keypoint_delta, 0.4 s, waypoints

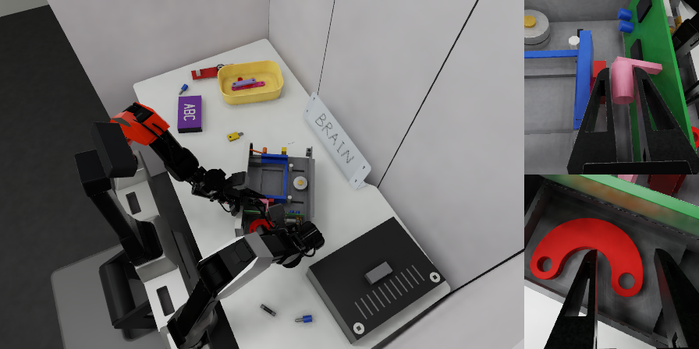R 25 1084 451, -31 63 71, 93 7 35, 35. L -9 1020 509, 92 38 -7, -8 1 -100, 14. Camera 1157, 0 86 51, 100 0 0

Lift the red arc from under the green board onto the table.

R500497500534503513468498488 L500500500501500514499500486
